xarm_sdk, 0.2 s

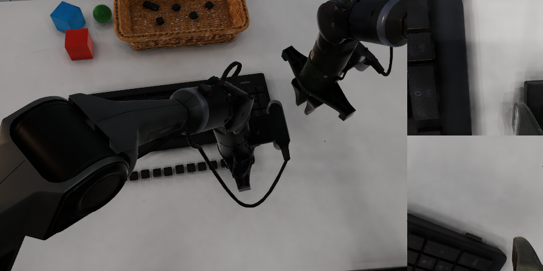R 347 -209 81, -2 0 -100, -89 -45 2, 17. L 271 -74 20, 0 -18 -98, -100 -4 0, 19. Camera 7 26 684, 44 -5 -90, -11 -99 0
right.set_servo_cartesian([346.8, -209.3, 80.8, 178.8, 0.3, -63.0])
right.set_gripper_position(144)
left.set_servo_cartesian([271.4, -74.4, 19.9, 179.7, -10.4, -87.7])
left.set_gripper_position(165)

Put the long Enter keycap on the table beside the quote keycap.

right.set_gripper_position(352)
left.set_servo_cartesian([273.6, -60.4, 37.3, 178.7, -9.4, -86.7])
left.set_gripper_position(348)
